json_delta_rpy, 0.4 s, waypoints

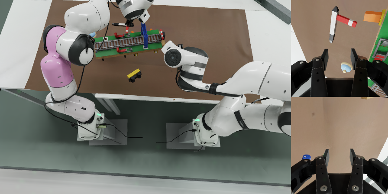R 329 -176 195, 50 -27 -82, 86 7 50, 45. L 632 186 140, 30 45 -84, -91 -15 -40, 46. Camera -195 18 1042, 30 1 -95, 5 -100 1

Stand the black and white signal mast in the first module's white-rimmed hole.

{"right": {"position": {"x": 0.0, "y": 0.1, "z": 0.0}, "grip": 0.52}, "left": {"position": {"x": 72.3, "y": 26.7, "z": -68.0}, "rotation": {"roll": 8.9, "pitch": 23.2, "yaw": -6.6}}}
